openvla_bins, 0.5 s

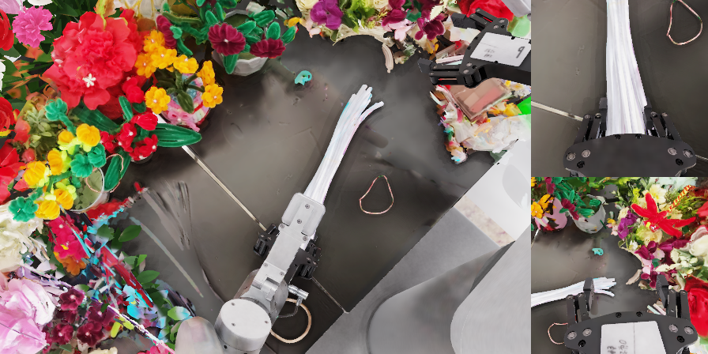R 224 -164 815, -67 -32 67, 59 -77 22, 70. L 45 87 953, 31 -39 86, 89 45 -12, 37. Camera 962, 0 -26 -97

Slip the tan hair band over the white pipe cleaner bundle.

111 171 133 120 133 98 255 122 125 91 129 126 120 0
